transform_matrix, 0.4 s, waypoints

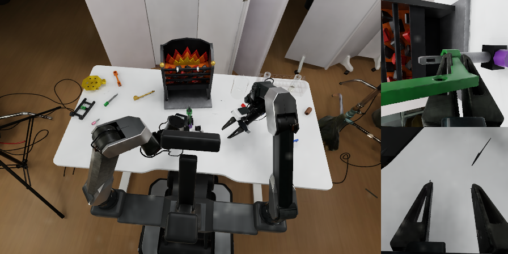R 291 -141 99, -45 71 -55, 84 54 1, 40. L 334 23 111, 83 -40 -39, -45 -7 -89, 10. Camera -163 -15 902, 50 3 -87, 8 -100 1
right matrix: -0.305 0.840 -0.449 0.291 0.454 0.543 0.706 -0.141 0.837 0.012 -0.547 0.099; gripper: 0.040
left matrix: -0.331 -0.449 0.830 0.334 -0.914 -0.067 -0.401 0.023 0.235 -0.891 -0.388 0.111; gripper: 0.010

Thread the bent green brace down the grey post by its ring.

right matrix: -0.305 0.840 -0.449 0.291 0.454 0.542 0.707 -0.141 0.837 0.012 -0.547 0.099; gripper: 0.041
left matrix: -0.332 -0.455 0.827 0.334 -0.915 -0.060 -0.400 0.023 0.231 -0.889 -0.396 0.107; gripper: 0.000
